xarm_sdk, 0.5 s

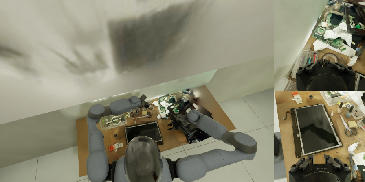R 370 -249 142, 4 53 -85, 100 -9 -1, 29. L 619 -105 115, 34 -48 -81, -81 -58 0, 9. Camera -92 13 1389, 57 0 -82, -3 -100 -2
right.set_servo_cartesian([370.2, -249.3, 142.1, -179.5, -32.0, 84.6])
right.set_gripper_position(244)
left.set_servo_cartesian([618.9, -105.1, 115.5, -179.8, -36.0, -54.5])
left.set_gripper_position(73)

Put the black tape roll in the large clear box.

right.set_servo_cartesian([370.2, -249.4, 141.8, -179.5, -32.0, 84.6])
right.set_gripper_position(251)
left.set_servo_cartesian([605.2, -41.7, 113.0, -180.1, -36.0, -55.3])
left.set_gripper_position(0)
